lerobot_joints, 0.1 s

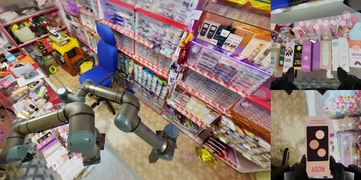R joints 155 -43 49 -98 -91 25, 225 478 144, 2 1 -100, -65 76 -1, 47. L joints 189 -97 115 -102 -113 -31, -92 689 218, 39 -4 -92, -68 -68 -26, 88. Camera -343 13 1201, 60 -5 -80, -4 -100 3
{"right_j1.pos": 154.9, "right_j2.pos": -42.5, "right_j3.pos": 49.2, "right_j4.pos": -97.9, "right_j5.pos": -91.2, "right_j6.pos": 24.9, "right_grip.pos": 54, "left_j1.pos": 189.3, "left_j2.pos": -97.4, "left_j3.pos": 114.8, "left_j4.pos": -102.0, "left_j5.pos": -112.9, "left_j6.pos": -31.5, "left_grip.pos": 100}

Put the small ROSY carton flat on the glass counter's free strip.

{"right_j1.pos": 158.1, "right_j2.pos": -33.6, "right_j3.pos": 38.9, "right_j4.pos": -95.5, "right_j5.pos": -90.7, "right_j6.pos": 25.7, "right_grip.pos": 54, "left_j1.pos": 189.3, "left_j2.pos": -97.4, "left_j3.pos": 114.8, "left_j4.pos": -102.0, "left_j5.pos": -112.9, "left_j6.pos": -31.5, "left_grip.pos": 100}
